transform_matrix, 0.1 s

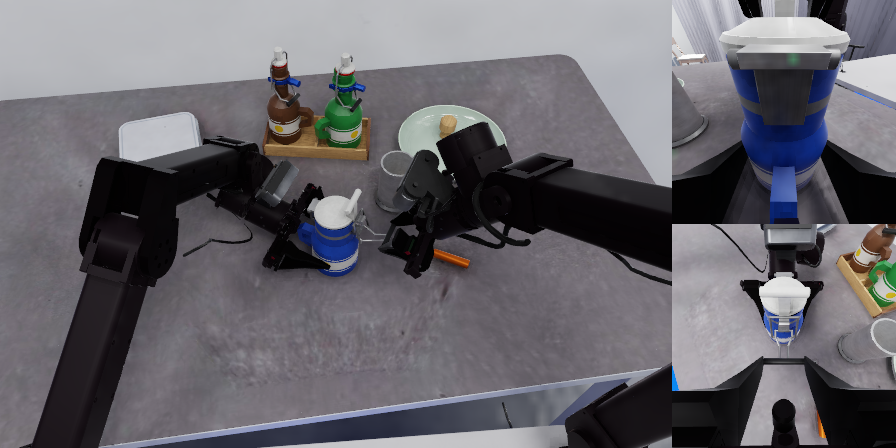R 309 -108 115, 32 56 -76, 87 -48 1, 50. L 356 -24 33, -45 -84 -30, -88 47 0, 74. Camera -117 14 717, 60 -6 -80, -10 -100 0
right matrix: 0.365 0.875 0.318 0.309 0.672 -0.484 0.561 -0.108 0.644 0.009 -0.765 0.115; gripper: 0.050
left matrix: -0.142 -0.882 -0.449 0.356 -0.263 0.470 -0.842 -0.024 0.954 -0.001 -0.299 0.033; gripper: 0.074

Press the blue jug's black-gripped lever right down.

right matrix: 0.367 0.876 0.314 0.309 0.677 -0.483 0.555 -0.108 0.638 0.009 -0.770 0.105; gripper: 0.045
left matrix: -0.141 -0.883 -0.448 0.356 -0.264 0.470 -0.842 -0.024 0.954 -0.001 -0.299 0.033; gripper: 0.032
